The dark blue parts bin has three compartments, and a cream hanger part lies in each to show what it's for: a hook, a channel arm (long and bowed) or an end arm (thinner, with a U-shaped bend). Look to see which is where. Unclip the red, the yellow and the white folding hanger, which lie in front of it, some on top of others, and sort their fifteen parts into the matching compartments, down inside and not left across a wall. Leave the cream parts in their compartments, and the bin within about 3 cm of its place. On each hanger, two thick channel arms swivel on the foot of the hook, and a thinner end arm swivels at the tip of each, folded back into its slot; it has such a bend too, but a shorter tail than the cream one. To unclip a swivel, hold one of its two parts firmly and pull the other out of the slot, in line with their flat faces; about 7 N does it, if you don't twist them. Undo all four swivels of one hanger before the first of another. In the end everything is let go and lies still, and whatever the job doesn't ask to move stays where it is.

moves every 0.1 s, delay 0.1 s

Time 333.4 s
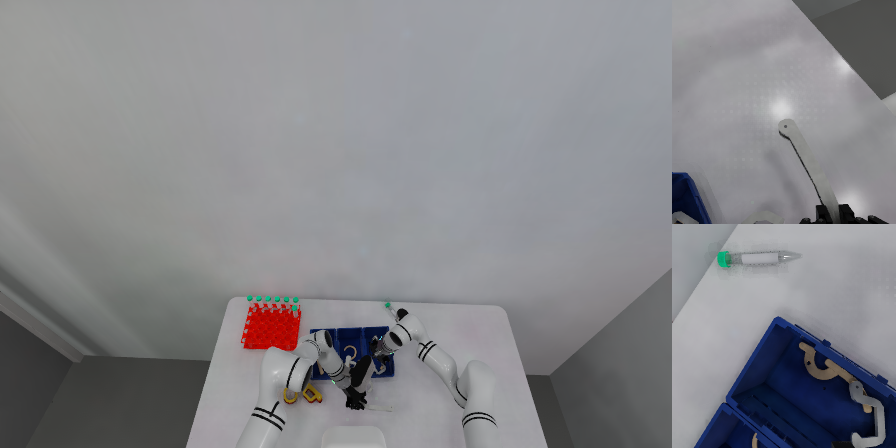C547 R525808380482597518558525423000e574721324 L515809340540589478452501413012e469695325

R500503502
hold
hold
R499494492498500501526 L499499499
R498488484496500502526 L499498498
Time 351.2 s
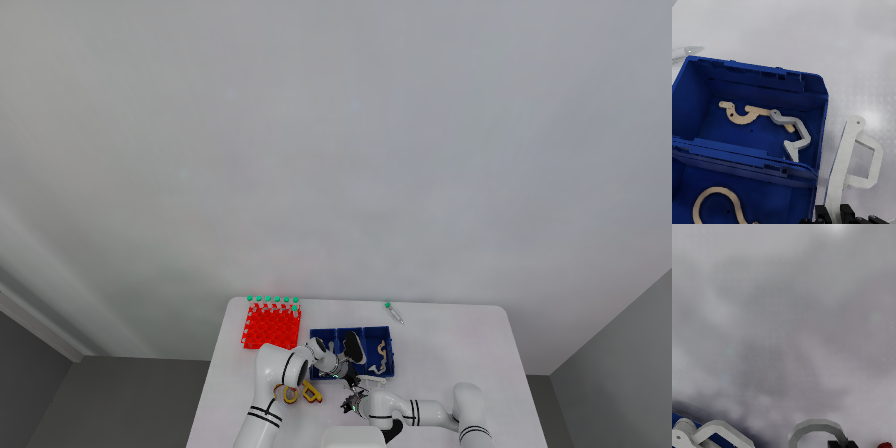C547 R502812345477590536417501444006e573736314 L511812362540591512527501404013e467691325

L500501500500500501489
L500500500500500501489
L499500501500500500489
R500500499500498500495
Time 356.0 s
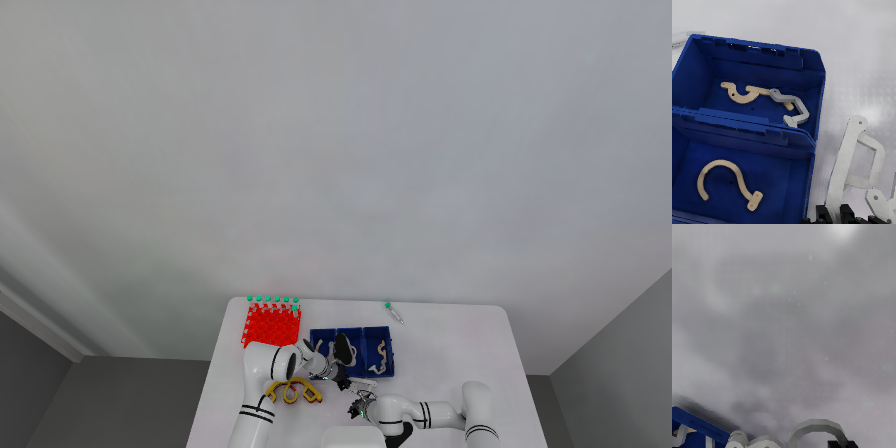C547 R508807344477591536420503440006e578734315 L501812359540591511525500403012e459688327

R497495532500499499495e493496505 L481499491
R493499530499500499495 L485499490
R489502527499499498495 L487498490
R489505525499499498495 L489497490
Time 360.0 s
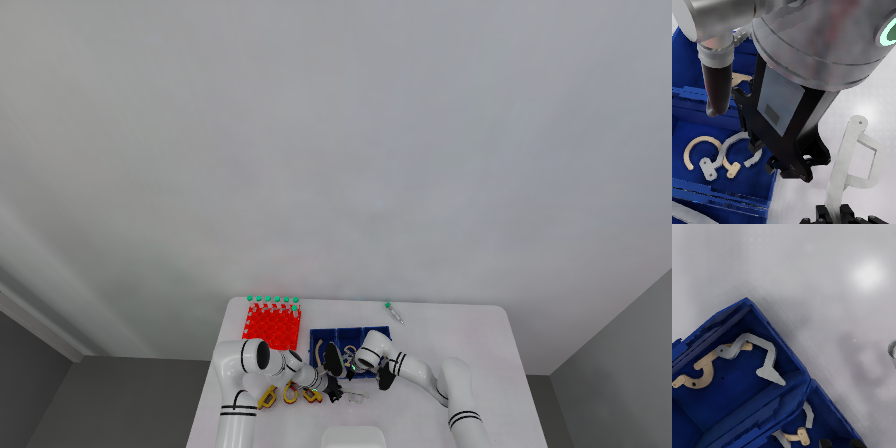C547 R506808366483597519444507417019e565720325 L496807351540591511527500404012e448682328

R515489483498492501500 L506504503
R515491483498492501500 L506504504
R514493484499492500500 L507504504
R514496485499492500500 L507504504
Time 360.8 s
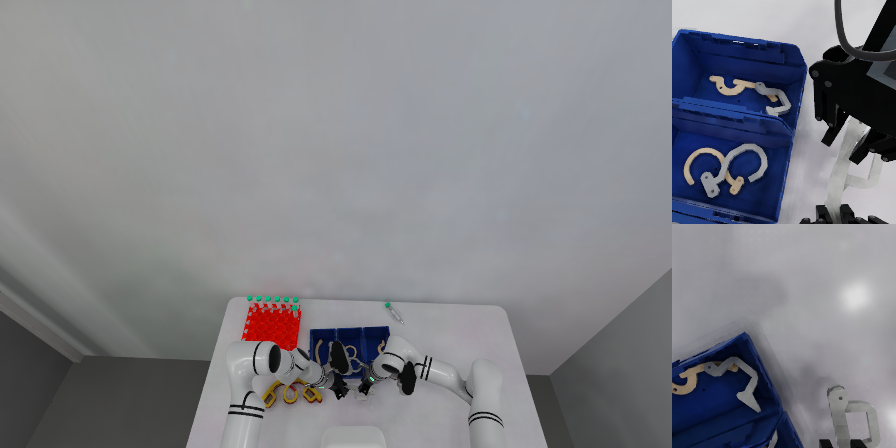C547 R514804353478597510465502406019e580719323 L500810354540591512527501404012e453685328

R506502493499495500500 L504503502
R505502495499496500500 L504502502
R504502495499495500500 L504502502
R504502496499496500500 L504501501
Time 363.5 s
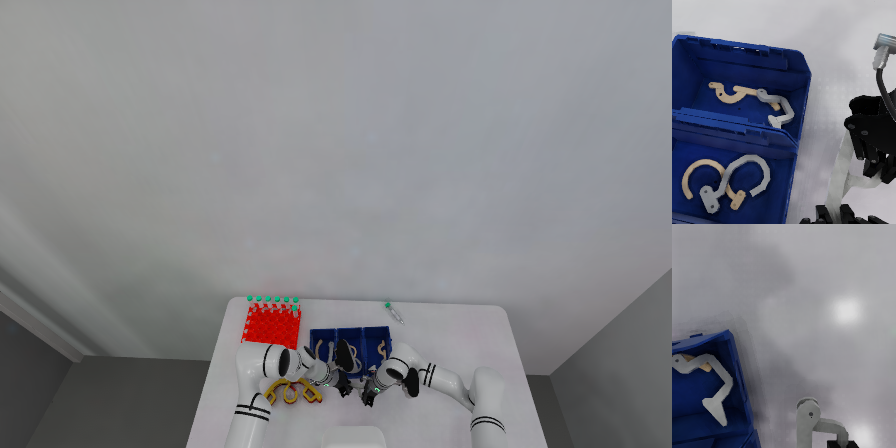C547 R515813346475597502488499401007e582724320 L504812356540591512526500404012e458687328

R503501492499495499494
R503501491499496500494 L498500502
R503501489499496500494 L498500503
R503501488499496500494 L498500503
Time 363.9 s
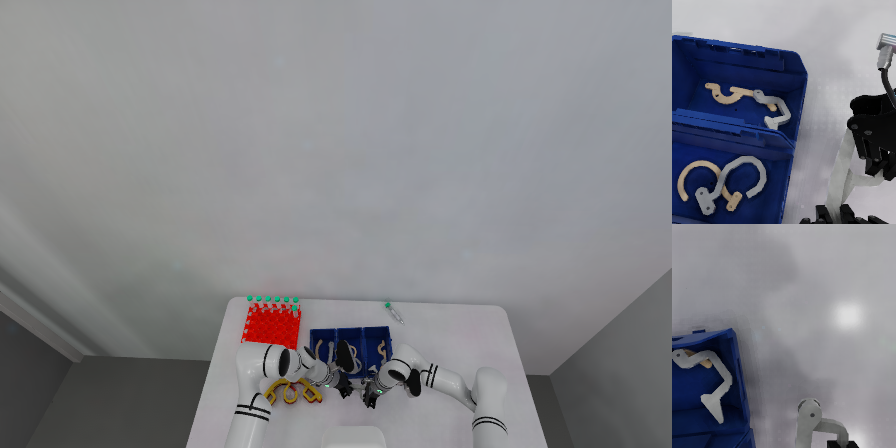C547 R516813345475597502493500400007e583724320 L504812355541591511526500403012e458687328

R503501488499496500494 L498500504
R503500492
R503500497 L501500497
R502500499 L501500497
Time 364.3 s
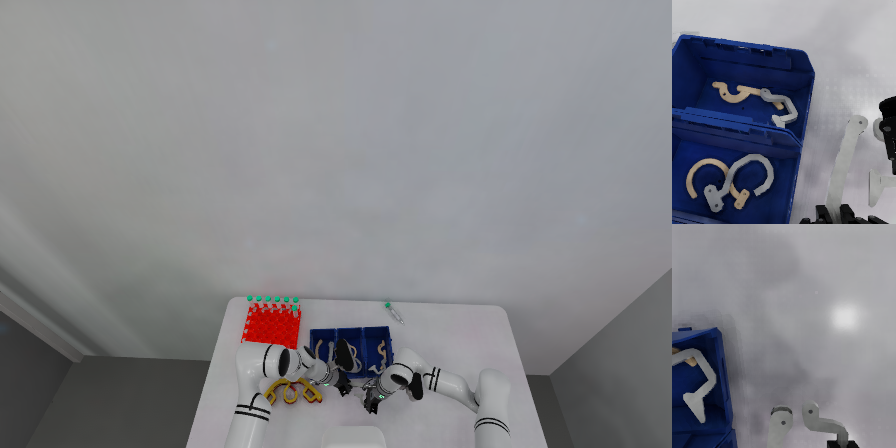C547 R516813341474597500497499400007e585724319 L504812357540591513527501404012e458687328

R502500501 L501500498
L501500498
hold
hold
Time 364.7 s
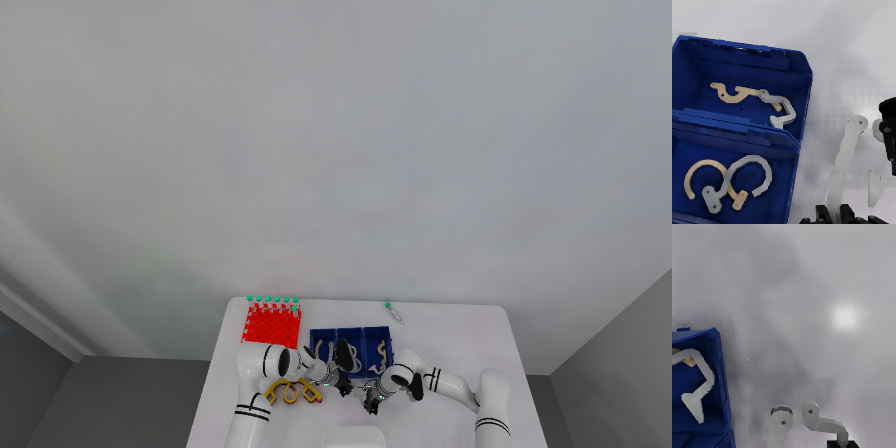C547 R517813341475597500497499400007e585724319 L504811356540591512527501404012e457687328

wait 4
R501493506500504500494 L495500500499494500490
R503487513501509501494 L491500501499489500490
R503482522502514503494 L484496504499484500490
R505482526502517503494 L480493505499481500490
R506486529502517503494 L477490506499479500490
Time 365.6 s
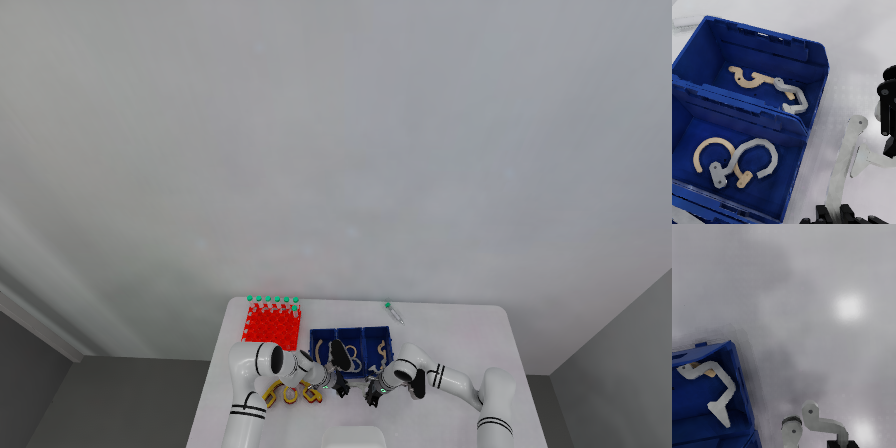C547 R518808347473596505481500402007e587722319 L500811356538591517542499409012e452686328

R506489529502516503494 L476488505499479500490
R506492530501516503494 L474488506499479501490
R505494530501515502494 L473488507499478501490
R504496529501513502494e494505500 L474489509500479500490
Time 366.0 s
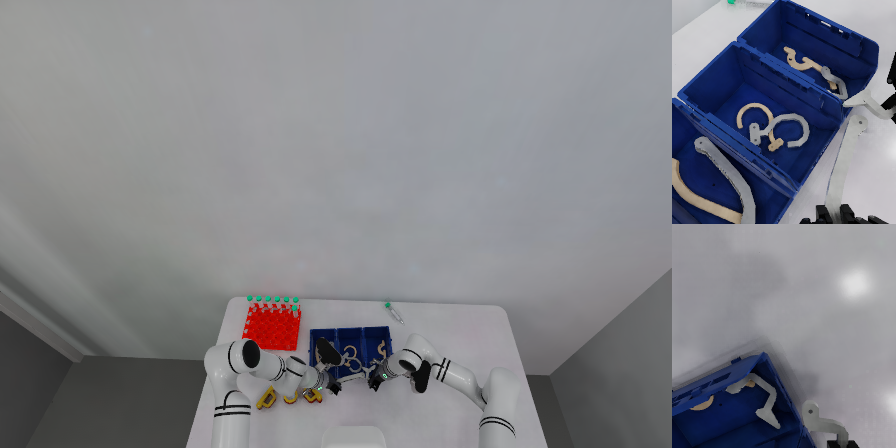C547 R521804359472595513459501409007e588721319 L492806357532591525567497425012e441683328

R502498527502511503494e494506500 L475490510500479500490
R502502522501510502494 L475493512499479500490e489495497
R503503522500509502494 L478493512499480500490e496494498
R501503522500507502494 L482495514500481501490
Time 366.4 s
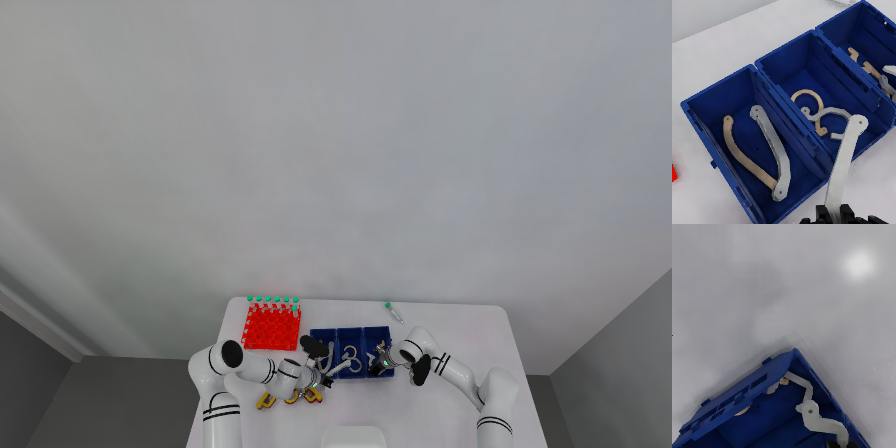C547 R523804370473594520444501417007e586722320 L483803360524592532586496449012e433683326

R500504520501506502494 L485498514500480500490
R498506517501504502494 L487502515500480500490
R499507516500503502494 L489506514499480500490
R499509513500503501494 L495510513499480500490
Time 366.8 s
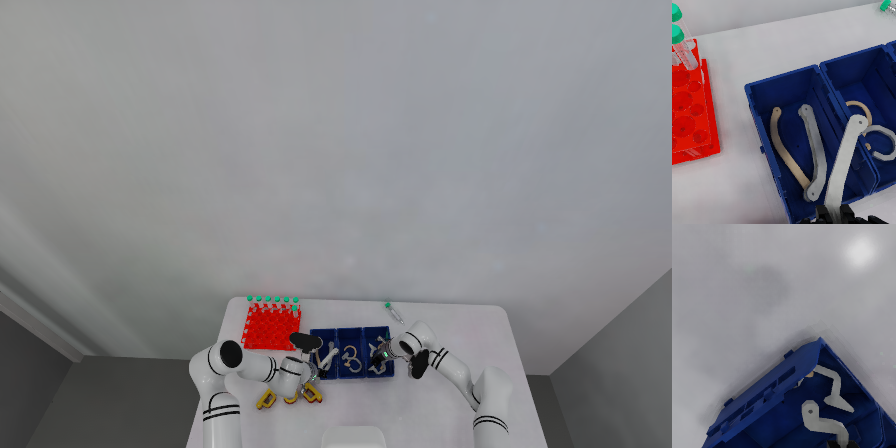C547 R525806378473594523438501422007e583723321 L477802366514592537597495475012e434684327

R498510512500503501494 L499514512499480500490
R497512509 L504518510498481500490
R497513508 L507519508498482500490
R496514506 L508518507498482500490
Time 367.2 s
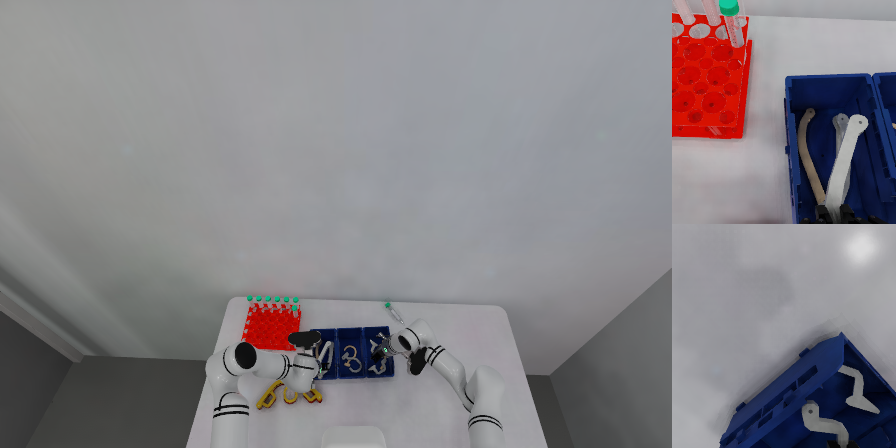C547 R525810382473593524435501424007e579724321 L477808371504593538600495504012e440690328

R496515506 L507518505498482500490
R495509503 L504511503499489501490
R495508502 L502510502499490501490
R495509502500498501494 L500510505499487500490
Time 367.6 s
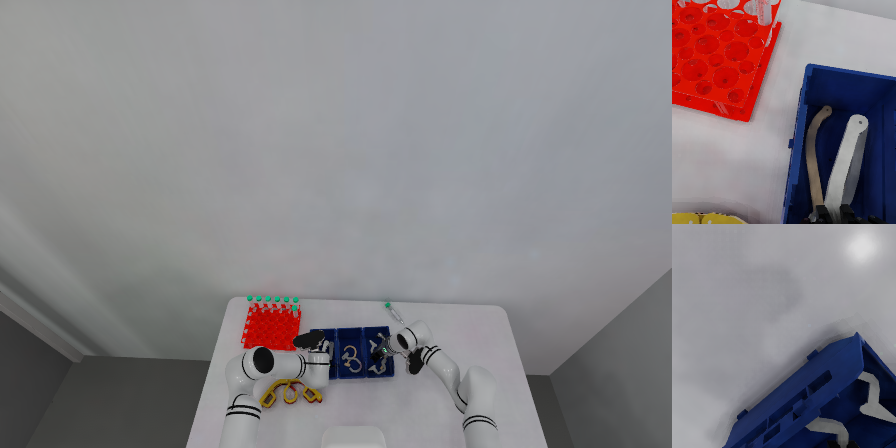C547 R525816385473593524435501424007e575725322 L479814374495593536596495527012e449698329

R496508501 L500509503499489500490
R495506501 L499508500499489500490
R496506501500499500494 L499508501499488500490
R496506501 L499507501499490500490
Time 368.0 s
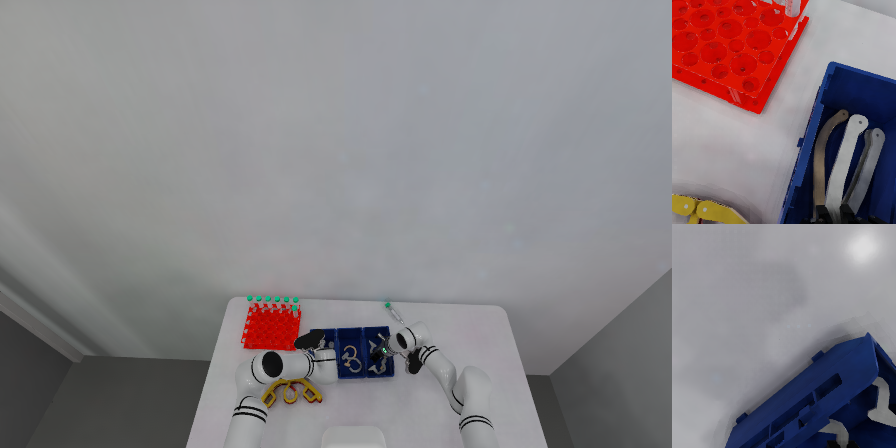C547 R525819385473594523437501423007e572726322 L479817375489594533590495543012e453702328

R496505501500498500494 L498507501499491500490
R496505500 L497506501499489500490
R496505500500499501514 L498506501499490500514
R496505500500498501514 L499507500498491500509
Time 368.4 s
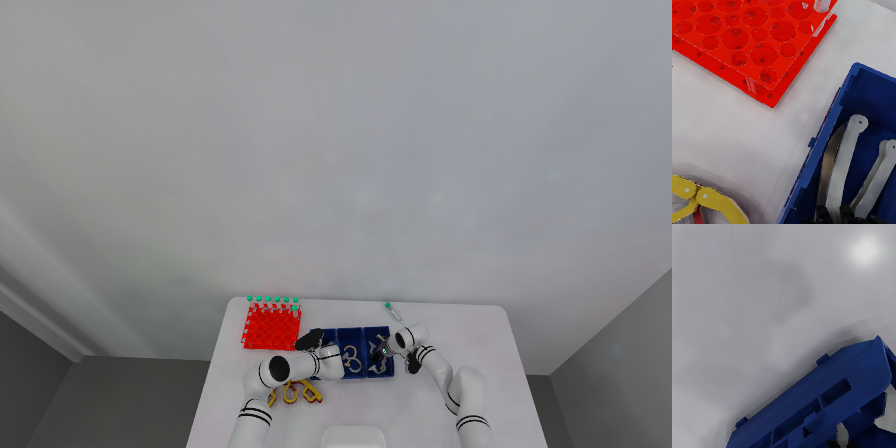C547 R525821386473594522438501421008e569726322 L478819376485594531584495555013e456706327

R497503500500499500511 L498505499499495500507
R497501500 L499502498
R497500500 L499501499
R498500500
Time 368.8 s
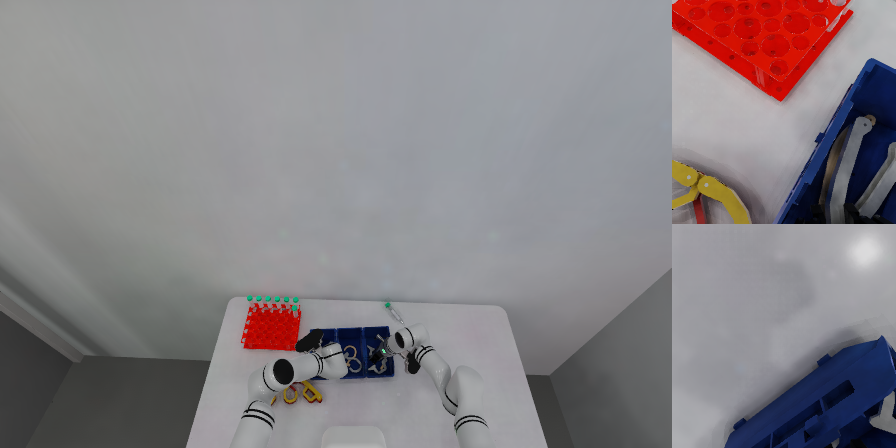C547 R525822386473594522439501421019e568726322 L478820376484594529581496558021e458708326

R497500500
R497500500
R498500500
hold
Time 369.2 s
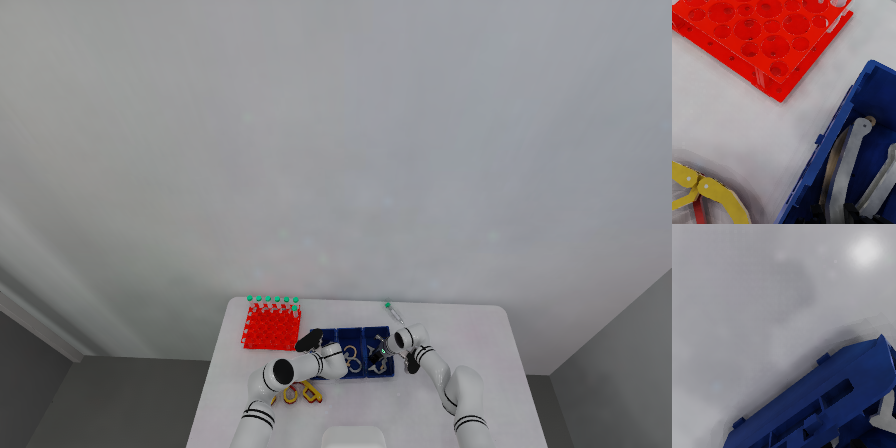C547 R525822386473594522439501421019e568726322 L478820376484594529581495558021e458708326

hold
hold
R502492496 L502491495500505500500
R505484493500499500500 L505483491500510501500
R511481490 L505476493500516502500
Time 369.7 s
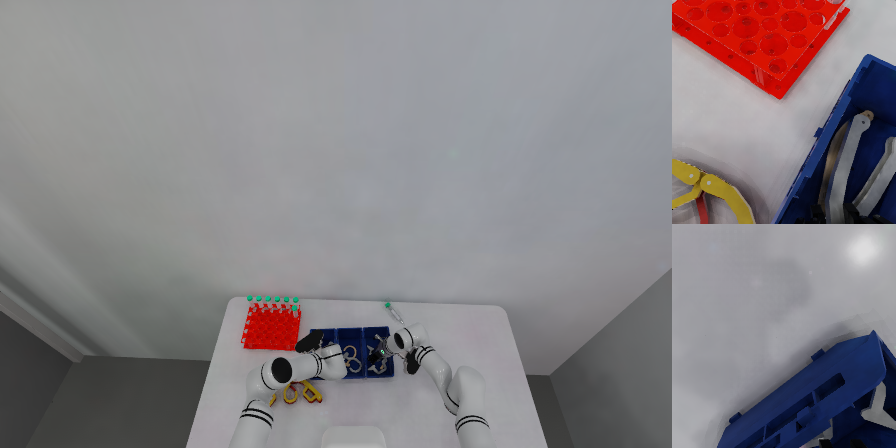C547 R524819384472593522439500420019e572726321 L479817373486594530585496553021e456704327

R513482488501499499500 L504475494500519502500
R510486486 L501478496500519501500
R509489485500499499500 L499482498500519501500
R506491484500498500500 L496484499500519502500
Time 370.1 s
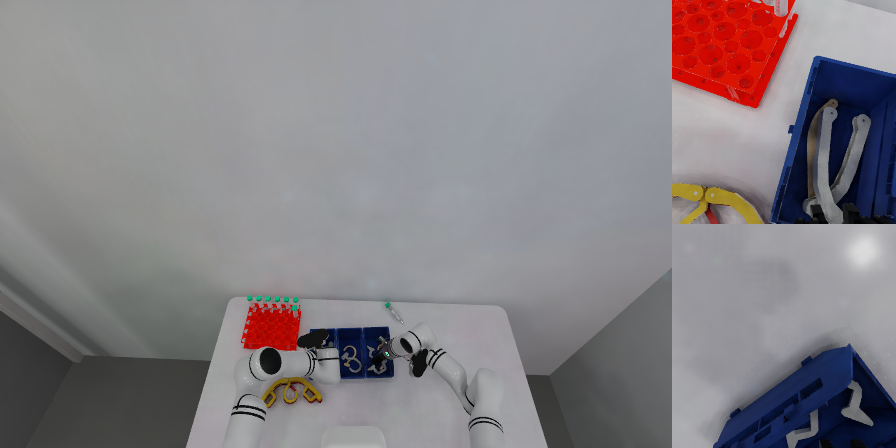C547 R526812379472593522441501420019e582725320 L480810371492595532596499527021e450695329

R505492484 L495484499500519502500
R504494483 L492485499500519501500
R502494482500499500500 L489486499500518501500
R501494482 L484489498499518501500
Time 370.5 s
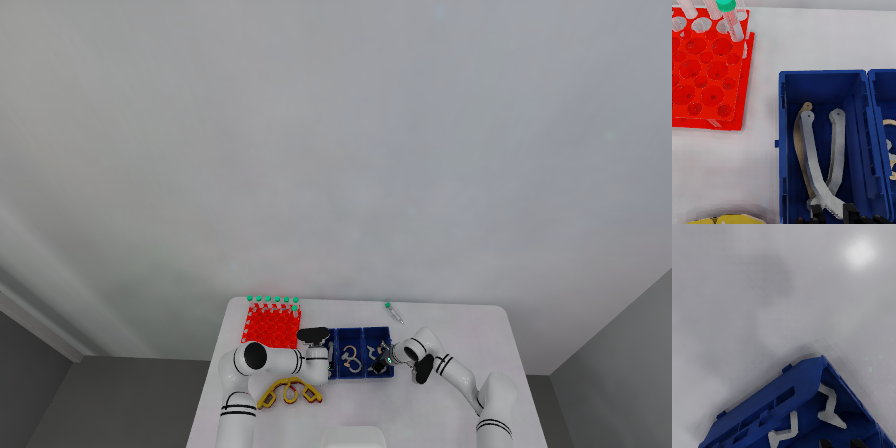C547 R525809372470593522442500418019e587725317 L478804369499595532600501499021e442689328

R502495483500499500500 L483491497499518501500
R500495483e509506491 L480494496499517501500
R500496483500499500500e507507492 L480497495499518501500
R496496484 L479499495499517501505
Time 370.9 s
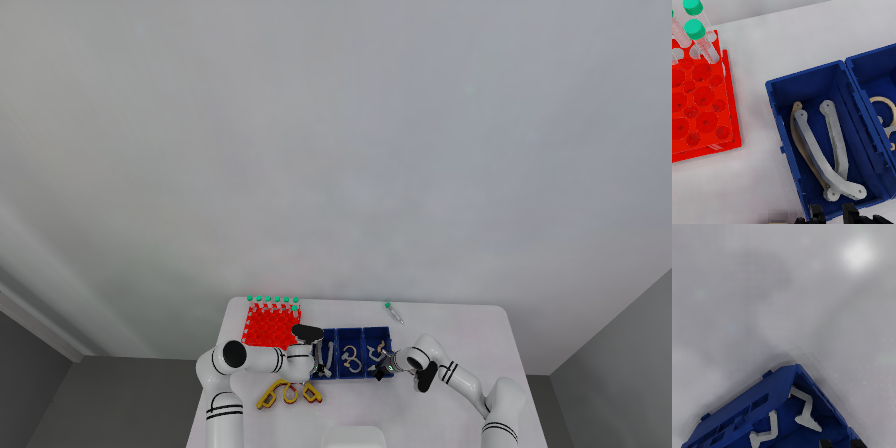C547 R525806365469593522443500418019e591727315 L472802368506595530595503470021e433684326

R496497484500499500500 L480500495498517501505
R498498486 L482501496498517501500
R500499486500499500500 L482502498499516501500
R500498487 L484504500499516501500
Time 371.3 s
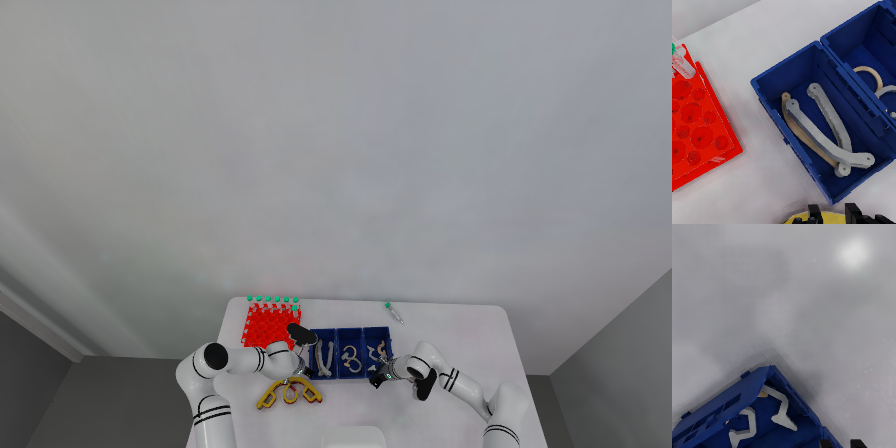C547 R522805359468592521445500417019e592728313 L465803365512596525583505444025e424684324

R501499487500499500500 L487506501499516501500
R501499488 L489508501498516501500
R502500489500499499500 L489510499498517501500e484519495
R502500489 L492511499498516501500
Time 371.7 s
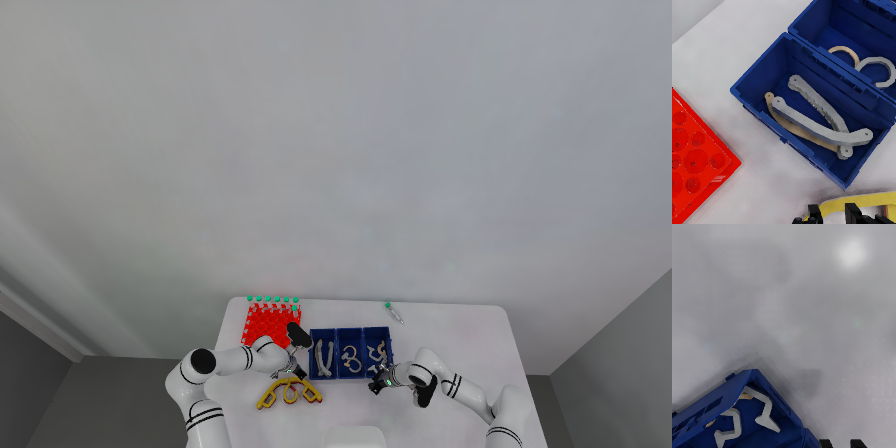C547 R521804354467592521446500416019e594729311 L461805367517596521564506423025e418689322

R502500489501499500500e504506492 L493512497497516502500
R502500490e504507491 L497511498498517501500
R501501489 L498510497498517501500
R500500490500499500500 L498510496497517502500
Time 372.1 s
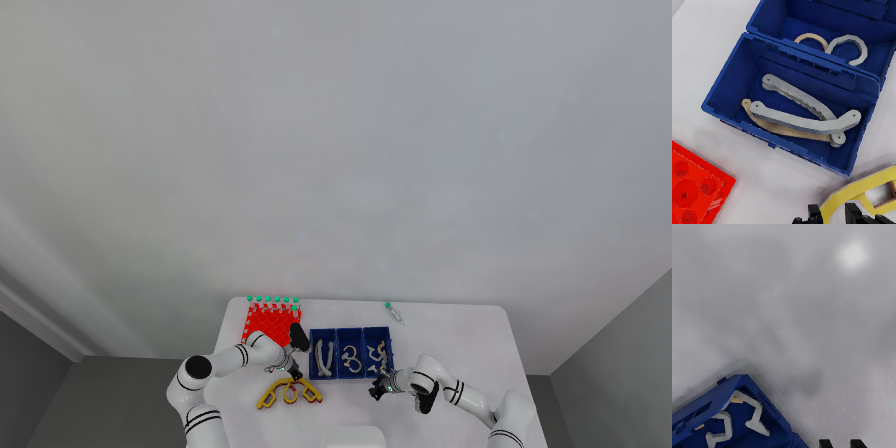C547 R521804351467592521447500415019e595730309 L459809367519597514541505409025e416696321

R501500490 L500508497498518501500
R502500491500499500500 L501507497498518501500
R503501492500499500500 L499507496498518502500
R503501493 L501506497498518501500
